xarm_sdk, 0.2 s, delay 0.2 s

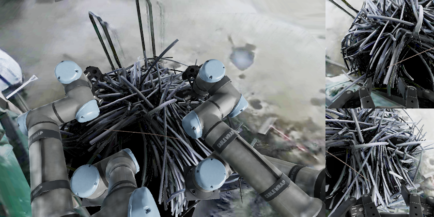R 345 -230 460, 30 -1 -95, 42 -90 15, 57. L 367 262 462, 32 10 -94, -51 -82 -26, 58. Camera -129 -45 1164, 52 -3 -86, -5 -100 1
right.set_servo_cartesian([344.7, -230.1, 460.1, 171.3, -15.4, 27.4])
right.set_gripper_position(557)
left.set_servo_cartesian([366.6, 262.2, 461.8, -164.5, -11.9, -35.4])
left.set_gripper_position(559)

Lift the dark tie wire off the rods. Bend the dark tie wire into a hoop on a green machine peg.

right.set_servo_cartesian([339.8, -216.0, 426.3, 169.9, -12.4, 32.4])
right.set_gripper_position(558)
left.set_servo_cartesian([365.9, 251.9, 427.9, -163.2, -8.0, -41.6])
left.set_gripper_position(558)
